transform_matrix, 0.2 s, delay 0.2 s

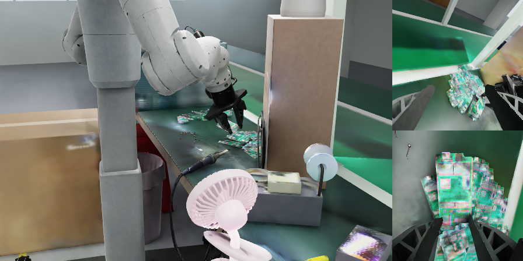R 335 5 56, 39 21 -90, 85 30 43, 38. L 330 228 206, 66 -61 -44, -40 -78 48, 72. Camera -35 -1157 450, 20 93 -31, 98 -21 0
right matrix: -0.361 0.849 0.386 0.335 0.930 0.302 0.208 0.005 0.060 0.434 -0.899 0.056; gripper: 0.038
left matrix: 0.637 -0.400 0.659 0.330 0.144 -0.778 -0.611 0.228 0.757 0.484 -0.439 0.206; gripper: 0.072

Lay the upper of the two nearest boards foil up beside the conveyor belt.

right matrix: -0.415 0.791 0.451 0.329 0.906 0.314 0.283 0.007 0.082 0.526 -0.847 0.062; gripper: 0.027
left matrix: 0.660 -0.418 0.624 0.324 0.203 -0.701 -0.684 0.209 0.723 0.578 -0.378 0.194; gripper: 0.071
